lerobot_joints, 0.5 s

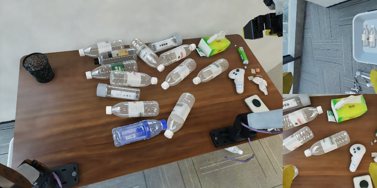R joints -12 77 97 -83 -6 -10, 274 -406 302, 47 1 -88, 0 -100 -1, 94. L joints 44 71 35 -19 -10 55, 195 598 73, 27 52 -81, -6 -83 -55, 93. Camera -59 136 671, 42 -21 -88, -24 -96 12
{"right_j1.pos": -11.7, "right_j2.pos": 76.6, "right_j3.pos": 97.5, "right_j4.pos": -83.2, "right_j5.pos": -6.1, "right_j6.pos": -10.4, "right_grip.pos": 100, "left_j1.pos": 44.3, "left_j2.pos": 71.3, "left_j3.pos": 35.2, "left_j4.pos": -19.4, "left_j5.pos": -10.4, "left_j6.pos": 55.5, "left_grip.pos": 99}

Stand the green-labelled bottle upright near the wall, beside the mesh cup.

{"right_j1.pos": -11.7, "right_j2.pos": 76.6, "right_j3.pos": 97.5, "right_j4.pos": -83.2, "right_j5.pos": -6.1, "right_j6.pos": -10.4, "right_grip.pos": 100, "left_j1.pos": 40.5, "left_j2.pos": 71.4, "left_j3.pos": 38.5, "left_j4.pos": -24.5, "left_j5.pos": -7.8, "left_j6.pos": 56.9, "left_grip.pos": 65}
